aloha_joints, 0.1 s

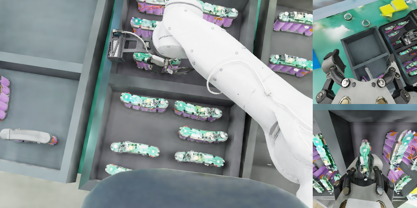R joints -11 -92 -5 -47 -24 -36 58, 465 75 106, 0 24 -97, 100 2 0, 29. L joints 83 -44 -122 -105 21 -28 -74, 453 442 367, 73 -33 -60, -39 -92 3, 121. Camera 190 24 1049, 17 3 -98, 15 -99 0
[1.440, -0.776, -2.128, -1.835, 0.360, -0.487, -1.289, 1.00, -0.190, -1.613, -0.093, -0.828, -0.427, -0.620, 1.013, 0.24]

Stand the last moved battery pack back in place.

[1.440, -0.776, -2.128, -1.835, 0.360, -0.487, -1.289, 1.00, -0.187, -1.610, -0.090, -0.834, -0.425, -0.618, 1.014, 0.00]
